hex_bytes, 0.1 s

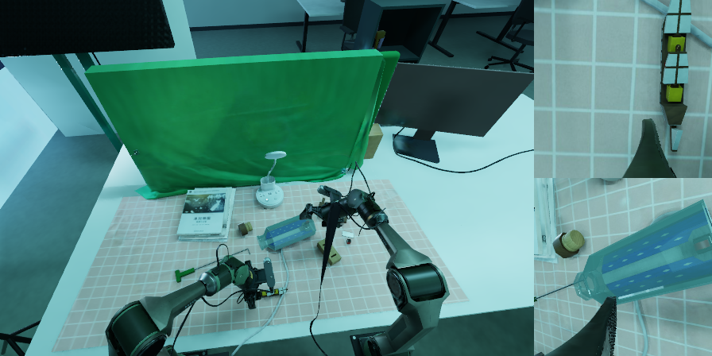R 163 750 450, -50 84 21, 86 51 0, 99. L -48 847 236, 25 97 5, 15 1 -99, 46. Camera 916, -1 75 66, 100 2 0

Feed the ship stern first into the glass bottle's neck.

80080080080080080000080B80C81380080080088D
